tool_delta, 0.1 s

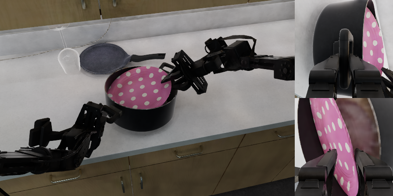R 62 571 558, -72 65 23, 62 76 -21, 23. L -128 567 425, 16 46 87, 27 -87 41, 12. Camera 709, 0 75 66, 100 0 0

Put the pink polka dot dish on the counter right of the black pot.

R503496499501500500499 L497527497493500500488
